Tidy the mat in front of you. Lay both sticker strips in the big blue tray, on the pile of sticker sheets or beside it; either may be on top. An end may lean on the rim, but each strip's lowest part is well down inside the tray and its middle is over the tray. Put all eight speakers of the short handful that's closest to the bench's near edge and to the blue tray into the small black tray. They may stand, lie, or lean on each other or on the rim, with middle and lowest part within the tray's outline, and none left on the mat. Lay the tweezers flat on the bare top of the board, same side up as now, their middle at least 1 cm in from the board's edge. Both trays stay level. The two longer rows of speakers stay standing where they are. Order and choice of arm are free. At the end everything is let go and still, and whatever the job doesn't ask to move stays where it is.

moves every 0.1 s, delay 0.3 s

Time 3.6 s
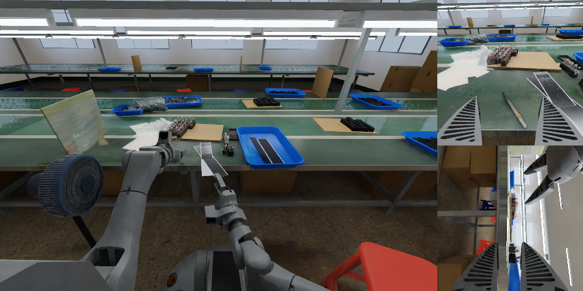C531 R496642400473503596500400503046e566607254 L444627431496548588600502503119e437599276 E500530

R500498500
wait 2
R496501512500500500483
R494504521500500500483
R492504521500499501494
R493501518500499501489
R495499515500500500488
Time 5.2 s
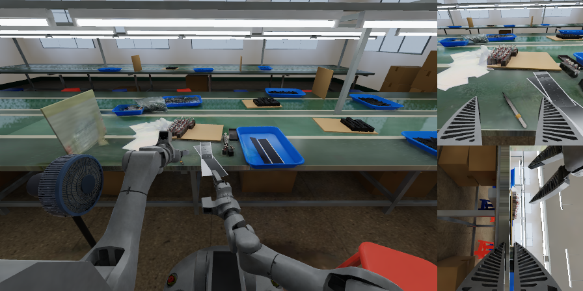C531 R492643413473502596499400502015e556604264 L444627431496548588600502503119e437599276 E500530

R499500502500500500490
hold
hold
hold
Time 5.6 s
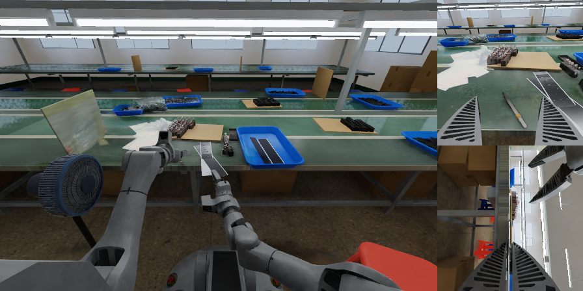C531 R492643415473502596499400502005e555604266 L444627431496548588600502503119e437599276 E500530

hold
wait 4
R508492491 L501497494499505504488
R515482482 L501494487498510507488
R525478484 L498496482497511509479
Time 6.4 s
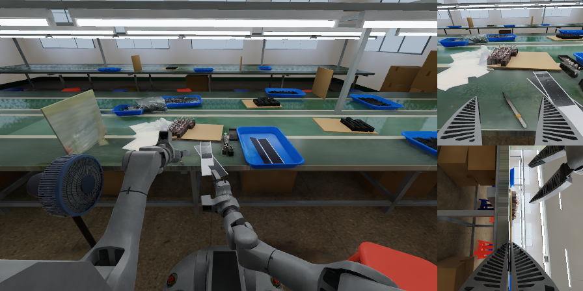C531 R492643415473502596499400502003e555604266 L444627431496548588600502503119e436599276 E500530

R529476490 L497498482497511509485
R529475494 L497499483498510508494
R532482496500503499500 L497499483498510508488
R537487498499504499500 L500500482497511508488
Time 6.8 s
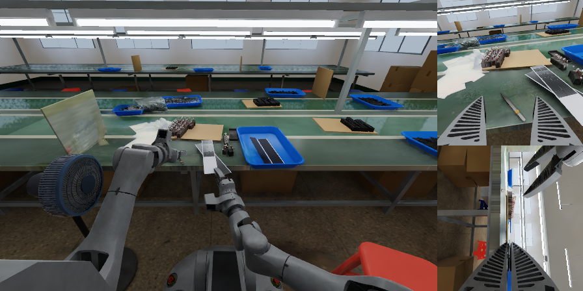C531 R497635410472502596500400502003e565606261 L445624427504549587599511490093e428597274 E500530

R537490499499504500500 L498499483497510508494
R538492499500504500500 L498499483497510508490
R538495499499504499500 L499500482497510508490
R538496500499504499500 L498500482498510509496
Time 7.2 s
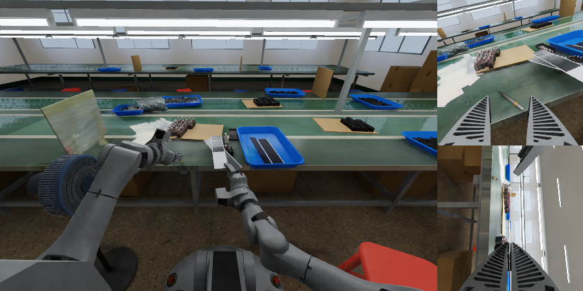C531 R509627410475503597500400503003e576605257 L445623420511552585594521475077e417593272 E500530

R538495500499505499500 L499500482498510509492
R539495500499505499500 L500500482498511508492
R538494500499504500500 L500498483498511508500
R538495500499504500500 L500499483498511508494
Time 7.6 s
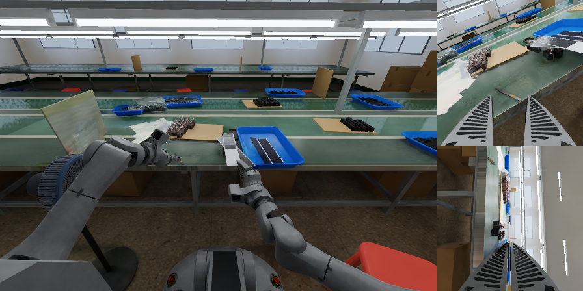C531 R523624410480504598499400504003e584604254 L445622413517556581587530461064e406587269 E500530

R537495499499504499500 L500499483498511508494
R536495499499504499500 L500500483498510508500
R537495499499504500500 L500501483498510508496
R538496499498504500500 L501501483498511508495
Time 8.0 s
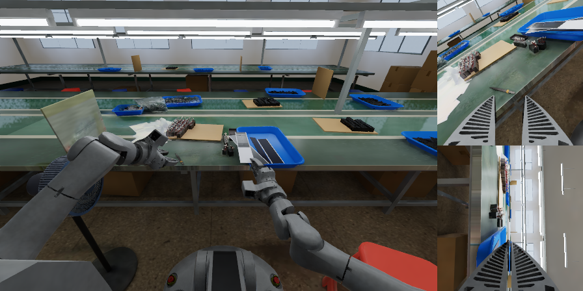C531 R538621411486505599500400505003e591602252 L445621407523560576576538447053e397580267 E500530

R535496499498504499500 L500501483498511508500
R530503499498504499500 L500501483498511508500
R526510499497503499500 L501502483498511508500
R521511499496502499500 L501502486498509507500
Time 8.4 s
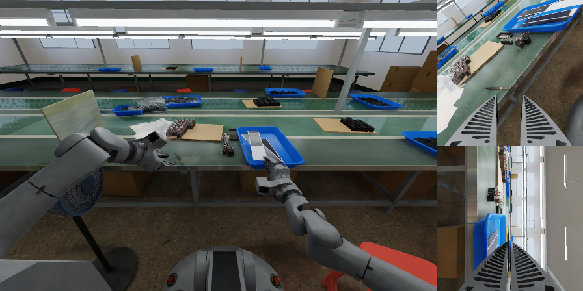C531 R553619411491507599500400507003e597599250 L446620400527565571563544436047e391572265 E500530

R514509499497502499500 L500501490498506505500
R505509499498501500500 L499500493499505504500
R502511499498500500500 L499499493500506504500
R502512499 L500500493499505504500
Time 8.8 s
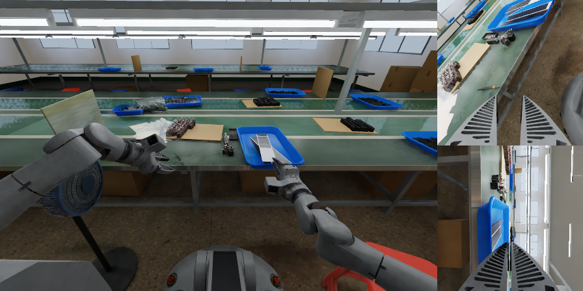C531 R562622412495511599499401511003e600598249 L446621394530570565549548427047e386565264 E500530

R500509499498500500500 L499501494499504503500
R499507499 L499499496500504503500
R499507499498500500500 L499499496500503503500
R499507500 L498500495499503503500
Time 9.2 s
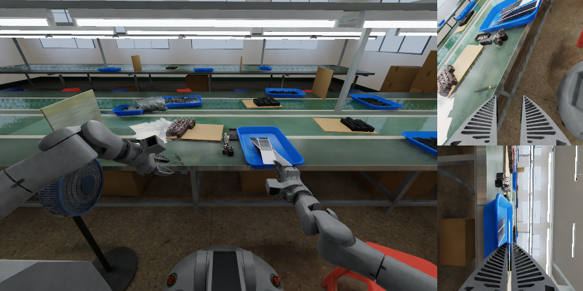C531 R564625412495513599499401513003e600598249 L446621391531572562541549423047e384561263 E500530

R499506500498500500500 L500500495499503503500
R499504500
hold
hold
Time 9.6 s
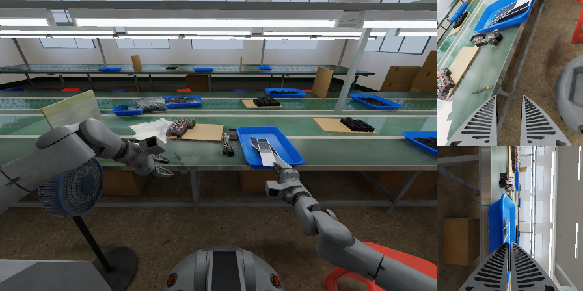C531 R564628411496515599499401515003e600598249 L446621389532574560535550421047e384559263 E500530

hold
hold
hold
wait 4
R501500500500500500528 L500501495499504502500
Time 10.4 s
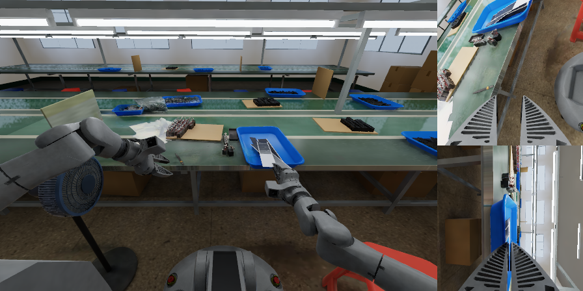C531 R563629411495516599499401516003e600598249 L446621389531574560534550420047e383557263 E500530

R501500500500500500528 L500501489499507504500
R501498491501500500517 L499500484499510508495
R501497481 L500501479498513510495
R504497471 L501501478497515511500
R505496466 L500499479498515511500
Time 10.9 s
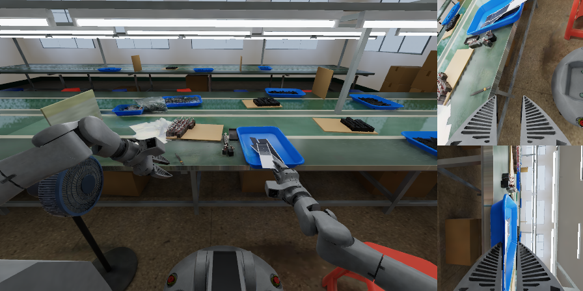C531 R563629411495516599499401516029e600598248 L446621386532576557526550418046e382555263 E500530

R501497468496500500505 L500497481499515511500
R498498472491499500505 L500499480498515511500
R496498481489499501500 L500498480498515511500
R495499488489499502500 L500496482498515510500
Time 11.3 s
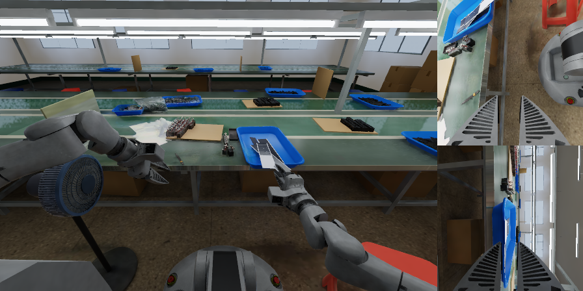C531 R563627400495517598500401517031e604595241 L447622376531583547501549413042e380547263 E500530

R495497494489499502500 L501497481498515510500
R495496496488498501500 L501497482498515511500
R495494499489498501500 L502498482498515511495
R495493501490499502500 L503495483499515510495
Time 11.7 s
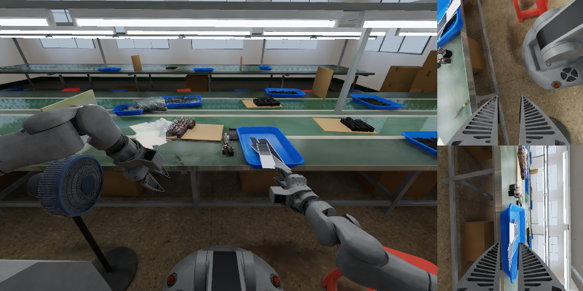C531 R561627393492532594502405532034e610590239 L447622367526589537475543413042e380541264 E500530

R495493501490499502500 L504496482499515509500e500483507
R495493502490499502500 L503498481498515510500e500472510
R495493502489499502500 L499491486499515510500
R495492503489499502500 L500485491501515510500
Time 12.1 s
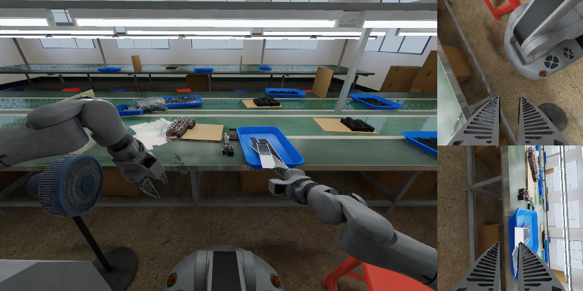C531 R558627391489548587503413549034e614587245 L447623358519594528451533420037e380539267 E500530

R496490504490499501505 L500484492502515510500
R496491503490499501505 L500480496503515510500
R495493503490499502500 L501479497503515510500
R496494503490499502500 L502479495503516511500e510458518
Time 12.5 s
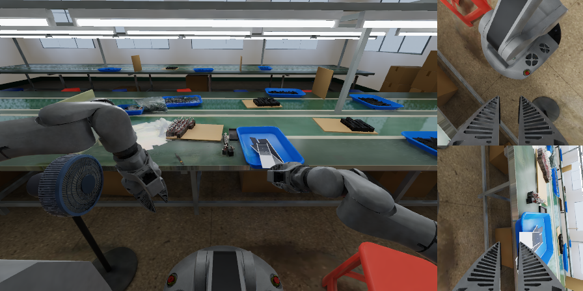C531 R554627390485562577504423563035e614585254 L448627346510598517430519431037e381528272 E500530

R495494503489499502500 L503480493503518511494e514456519
R494493503489499502500 L503480493503518512494e517456519
R494492504490499502500 L504482504504512507500
R494493503490499502500 L504488510503504502500
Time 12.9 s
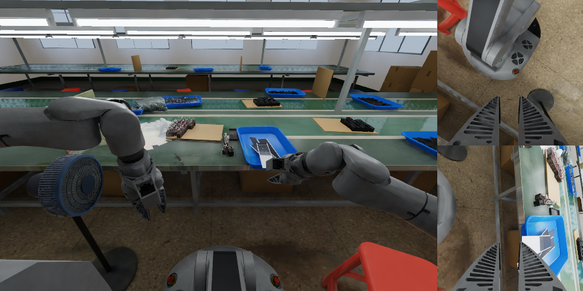C531 R552626389482574565504435576038e613583265 L447627338499599512416506446036e383516278 E500530

R493493502489499502500 L502498504
R491493502489498502500e500478530 L501501501e505488502
R491492502490498502500e501475530 L501502500e506485502
R499486507492500501500 L502496508
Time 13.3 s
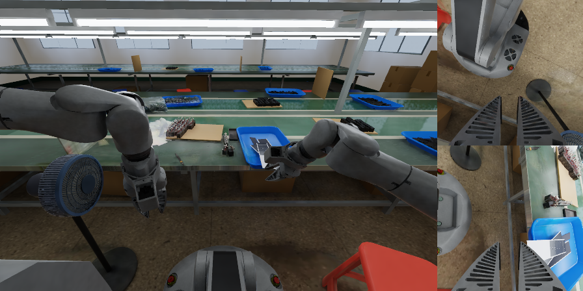C531 R549626388479584551504449586038e611579276 L448622337492598516410500457031e387506283 E500530

R495490502490500501505 L502499505
R490493498489499501505e493479527 L501502501
R488493496489498501500e495475526 L501503501e507485503
R493488500491499500500 L501503501e509481504
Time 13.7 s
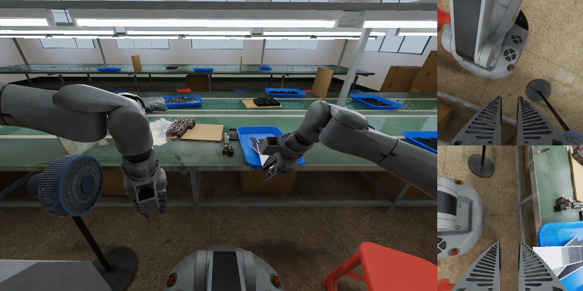C531 R546625386476591535502464593039e609572287 L448623337492599515409500457031e389503284 E500530

R490490496490499500500 L501496509
R488490493490499500500 L502499505
R487488491491499498506 L501503501
R484489485491498497506 L501504501e509485504
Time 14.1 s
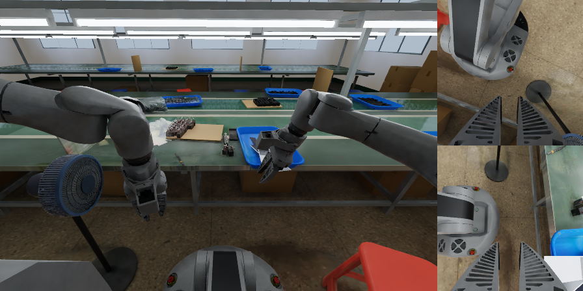C531 R541626381475595517500482598042e606563297 L448625337492599515410499457031e391499285 E500530

R483488482494498496506 L501504501e512482505
R483490479496498495500 L501497507
R482495473498498494505 L501501504
R483496472500498493500 L501504501
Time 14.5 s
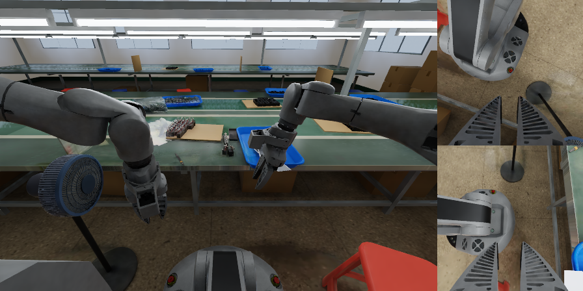C531 R535625372478598501496498600047e604552305 L448627336493599514410499457031e393497286 E500530

R485498469501498493505e493482510 L501504501e509489504
R485498470501497493500e491480511 L500505501e511487505
R491495488502498496500 L500499505
R491497489502499497500 L501500503
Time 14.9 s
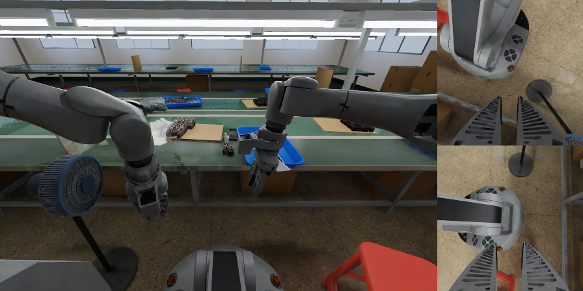C531 R529624360487599496494503600052e600546309 L448627337493599515410500457031e395494287 E500530

R491500483501499496500 L501502502
R490500481501498496500e488486509 L501503501e507493503
R494499491501499497500e492484507 L501502501e507491503
R495496498502499498506 L500499503
